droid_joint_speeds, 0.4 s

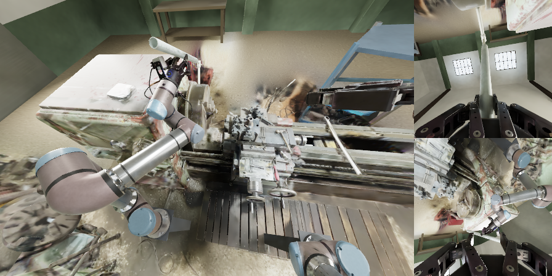R joints 101 -115 72 -98 -53 -4, 280 -99 968, 50 71 -50, -65 69 32, 60. L joints 57 -85 98 -206 -67 16, 665 308 859, 97 -15 21, 12 98 17, 30. Camera 31 77 1162, 54 14 -83, 14 -99 -7

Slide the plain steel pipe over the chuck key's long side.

[0.00, 0.00, 0.00, 0.00, 0.00, 0.00, 0.31, 0.01, 0.10, 0.08, -0.32, -0.02, 0.06, 1.00]
